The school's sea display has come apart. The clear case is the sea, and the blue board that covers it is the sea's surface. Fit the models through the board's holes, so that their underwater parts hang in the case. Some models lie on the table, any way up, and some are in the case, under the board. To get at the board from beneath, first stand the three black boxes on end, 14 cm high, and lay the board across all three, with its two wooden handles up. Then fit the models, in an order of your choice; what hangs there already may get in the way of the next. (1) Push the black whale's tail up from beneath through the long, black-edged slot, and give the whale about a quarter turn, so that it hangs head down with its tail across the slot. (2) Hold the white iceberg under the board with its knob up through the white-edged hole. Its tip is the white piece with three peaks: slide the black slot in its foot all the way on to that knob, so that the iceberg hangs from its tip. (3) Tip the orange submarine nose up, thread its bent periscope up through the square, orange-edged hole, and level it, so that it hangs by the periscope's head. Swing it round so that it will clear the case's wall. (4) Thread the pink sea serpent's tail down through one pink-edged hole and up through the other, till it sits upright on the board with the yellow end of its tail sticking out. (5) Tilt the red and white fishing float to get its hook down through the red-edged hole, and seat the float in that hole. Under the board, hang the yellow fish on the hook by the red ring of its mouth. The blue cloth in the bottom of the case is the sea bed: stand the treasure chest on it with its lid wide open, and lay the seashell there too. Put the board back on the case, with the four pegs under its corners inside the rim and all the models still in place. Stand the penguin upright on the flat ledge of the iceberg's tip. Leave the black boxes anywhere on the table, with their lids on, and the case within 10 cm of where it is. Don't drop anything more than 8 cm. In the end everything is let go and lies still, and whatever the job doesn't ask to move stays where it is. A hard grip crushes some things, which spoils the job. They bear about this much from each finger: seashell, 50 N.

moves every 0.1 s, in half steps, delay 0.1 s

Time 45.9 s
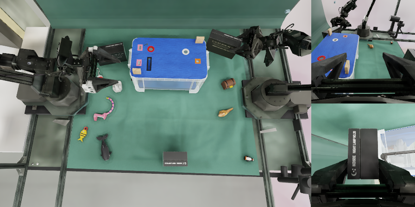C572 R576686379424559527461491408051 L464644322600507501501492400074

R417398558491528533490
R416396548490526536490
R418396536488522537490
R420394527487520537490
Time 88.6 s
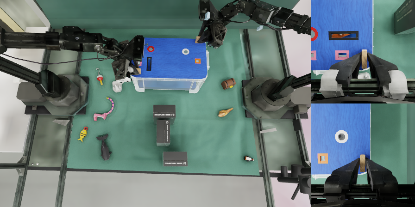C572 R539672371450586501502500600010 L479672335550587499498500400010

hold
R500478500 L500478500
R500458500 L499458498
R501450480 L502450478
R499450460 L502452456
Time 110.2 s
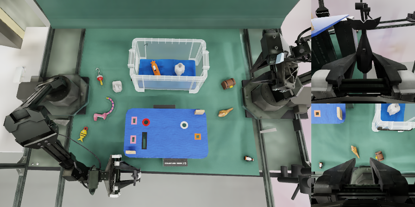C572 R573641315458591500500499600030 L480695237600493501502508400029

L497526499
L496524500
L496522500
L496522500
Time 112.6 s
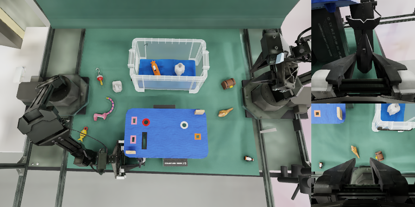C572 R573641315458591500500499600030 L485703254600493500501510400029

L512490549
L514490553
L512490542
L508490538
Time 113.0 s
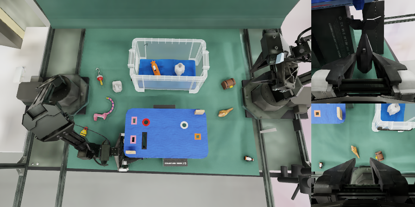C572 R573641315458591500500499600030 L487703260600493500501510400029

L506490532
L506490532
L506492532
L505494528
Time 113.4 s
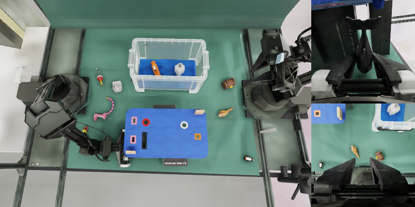C572 R573641315458591500500499600030 L487702264600493499500510400029

L505492528
L505492528
L504492526
L503492520
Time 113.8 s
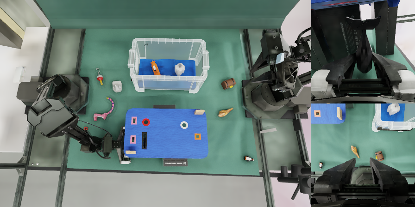C572 R573641315458591500500499600030 L488703266600493499500509400029

L501492515
L501492513
L501492513
L502494510
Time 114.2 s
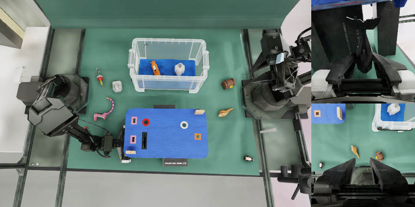C572 R573641315458591500500499600030 L488702267600492500500509400029

L500496506
hold
hold
hold
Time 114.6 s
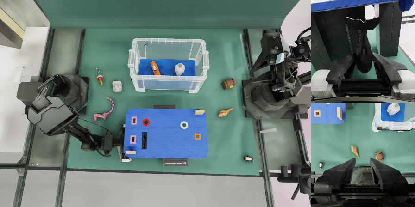C572 R573641315458591500500499600030 L488701268600492501501509400029

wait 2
L497500499
L498494501502500499490
L499490503506500500490
L500486504509500501490
L500484506511500500490
L501486508511500500490
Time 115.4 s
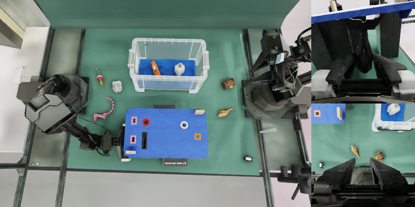C572 R573641315458591500500499600030 L488699269600492500501513401029

L501488508511500500490
L502492506507500502490
hold
L501500508
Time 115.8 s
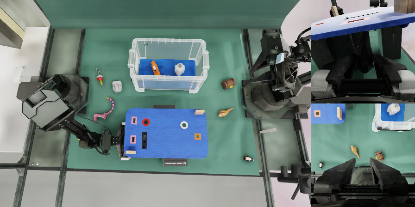C572 R573641315458591500500499600030 L488697270600492500501516401029

L501502513
L502502512
L503502507
L501500504
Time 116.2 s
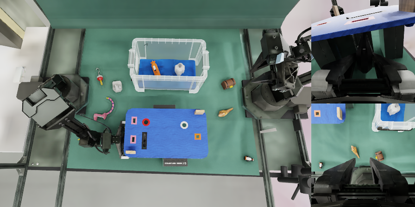C572 R573641315458591500500499600030 L488697271600492500501517402029

hold
hold
L503494501
L505486502
L503488501
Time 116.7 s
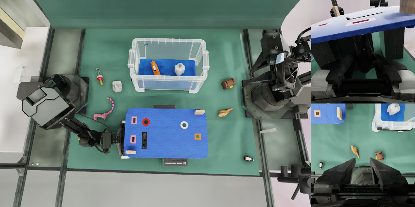C572 R573641315458591500500499600030 L488696271600492500501517401029

L503496501
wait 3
L501498497496500500490
L501496491489500500490
L502494489485500499490
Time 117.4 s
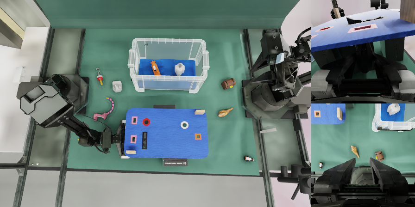C572 R573641315458591500500499600030 L488695271600492500501515401029

L501492485483500500490
L501488480482502498490
L501486480482502498490
L501484480484502498490
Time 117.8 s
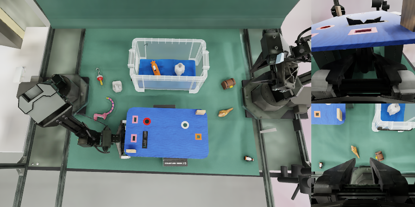C572 R573641315458591500500499600030 L488694271600493502502507400029

L500484478485502499490
L501488480489490498490
L499492481493478498490
L498496484495468498490
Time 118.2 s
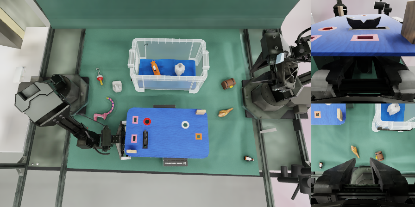C572 R573641315458591500500499600030 L489692270599493509509501400029

L498502488497464499490
L498506488500460500490
L498506488500460500490
L496508489498460501490
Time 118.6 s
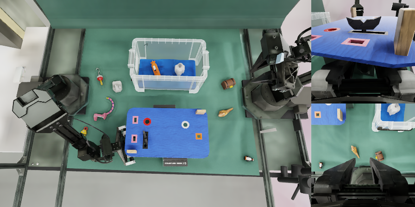C572 R573641315458591500500499600030 L489691271594492533533501406029

L496506491498458501490
L496506489497458499490
L495506487497460499490
L495506487500460500490
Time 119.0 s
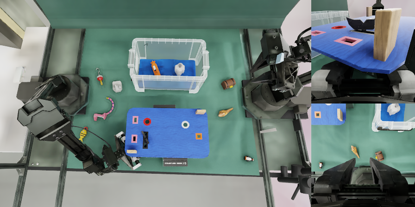C572 R573641315458591500500499600030 L488691271582492557557500418029

L494504485500460500490
L495504487497460499490
L496504489497460499490
L497502493499458498490
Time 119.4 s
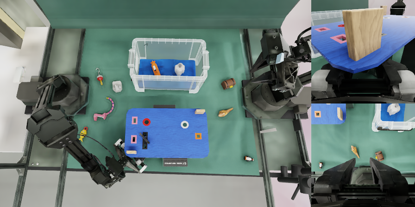C572 R573641315458591500500499600030 L487692271565493576576501435029

L500502494499458498490
L500502494499458498490
L500502494497458499490
L500504494497464499490
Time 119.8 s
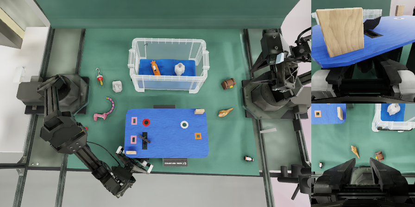C572 R573641315458591500500499600030 L487692271542492590591501458029

L500506494499470496490
L500506494499482498490
L502502493499492498490
L501500491
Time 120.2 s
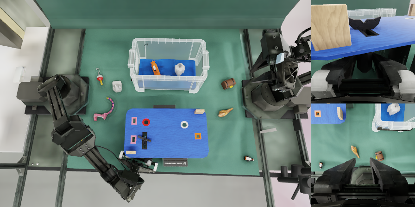C572 R573641315458591500500499600030 L486692271529492595596501471029

L503500490
L503500490
L501500491
L502502493
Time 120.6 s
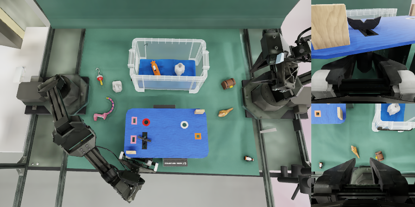C572 R573641315458591500500499600030 L487692271529492596596501471029

L500500494
L500500496
hold
hold
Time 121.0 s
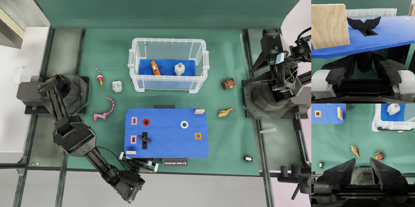C572 R573641315458591500500499600030 L487692271529492595596500471029

L501500497497502499514
L499500498500502500514
L499500498500502500511
hold
hold
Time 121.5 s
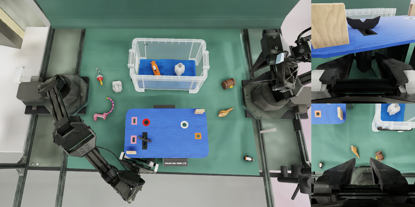C572 R573641315458591500500499600030 L487693270530493595596500470041

hold
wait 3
L492500479
L485498456
L477500434500506500500
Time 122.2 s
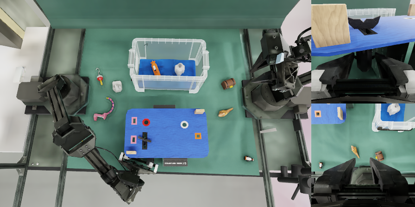C572 R573641315458591500500499600030 L486692268529493595596500470041

L469502424499514498500
L464502424499522498500
L460502425500528500500
L467492427496530501500
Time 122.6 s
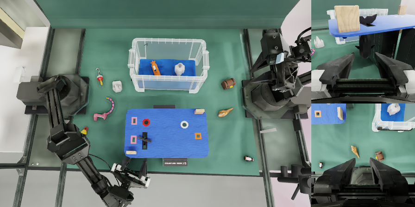C572 R573641315458591500500499600030 L480692254541492591591499459041

L475484430497530503500
L499448436491526505500
L518412442486522508500
L546388469479512512500
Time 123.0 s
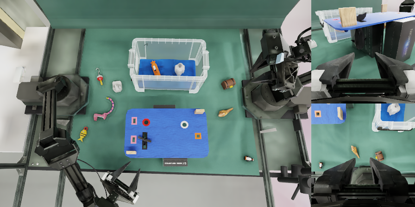C572 R573641315458591500500499600030 L477688242556496583583504444041

L562380495476506516500
L568402527477496518500
L570426552479490519500
L568444564482486520500
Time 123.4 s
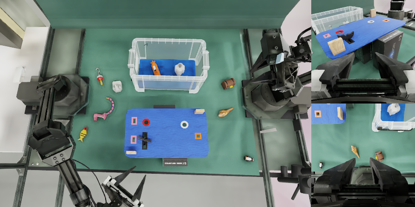C572 R573641315458591500500499600030 L486674243556512582581509442041

L561452569483486522500
L555458571480488521500
L551460570480488521500
L547466576480488521500
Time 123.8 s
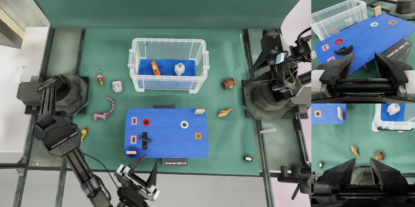C572 R573641315458591500500499600030 L495669254548526584583518447041

L546470579480488521500
L542472580481488518500
L539474584481488518500
L535474585479488519500
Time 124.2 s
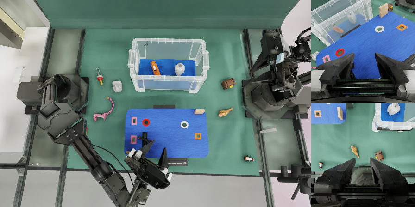C572 R573641315458591500500499600030 L502667268536542583584525451041

L532476584479488519500
L531474585479490517500
L529474587476492516500
L528472588475492514500
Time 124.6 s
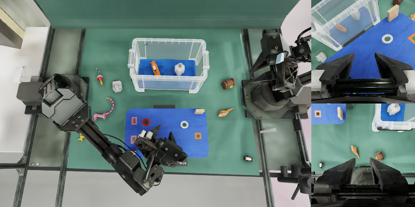C572 R573641315458591500500499600030 L507665280527554580582530452041

L519478561483494506500
L517480562483494506500
L515478567479494508500
L518474581473494508500
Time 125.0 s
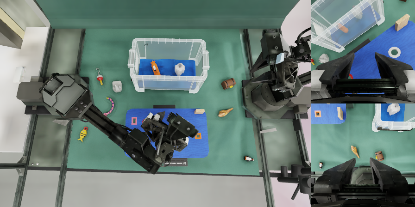C572 R573641315458591500500499600030 L509663290520564574581531451041

L516478569482492503500
L514480570482492503500
L514480570478494504500
L517476577473496502500
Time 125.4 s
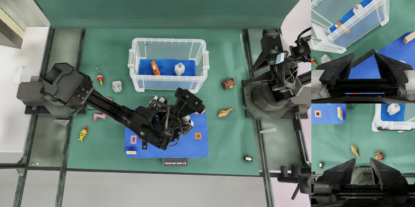C572 R573641315458591500500499600030 L512662301514574566581530450041

L513478568480494499500
L515476571481492496500
L512478570479492495500
L516476580474492495500
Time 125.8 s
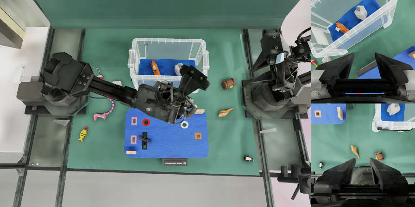C572 R573641315458591500500499600030 L514660312510581557583525450041

L513476568483492494500
L514480570482490492500
L520476569480488488500
L524474579477486485500
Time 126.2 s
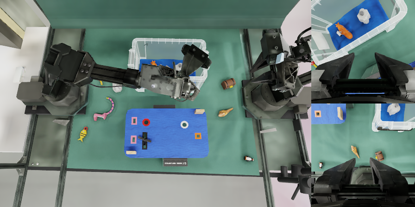C572 R573641315458591500500499600030 L515660323507587548585519452041

L517476566484488487500
L518482568484486487500
L518482564484488487500
L519484566484488487500
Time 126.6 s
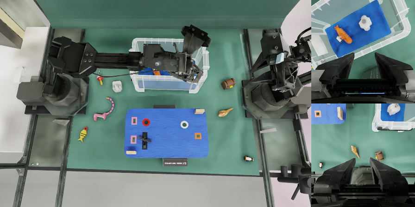C572 R573641315458591500500499600030 L518659335508592539590510458041

L518488568487486488500
L515492545492490490500
L516496535493494492500
L514498531493496492500
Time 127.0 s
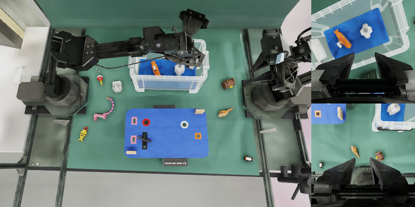C572 R573641315458591500500499600030 L519658342509593535593505463041

L512498532493496492500
L512496536495494493500
L510496532495494493500
L511498528496496495500
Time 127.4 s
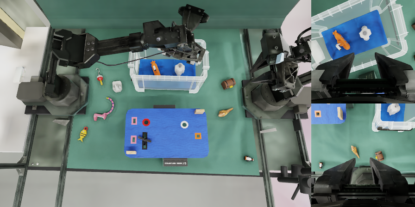C572 R573641315458591500500499600030 L519658346510594532594502465041

L511498528496496495500
L511496528498496494500
L509496524498496494500
L509498518
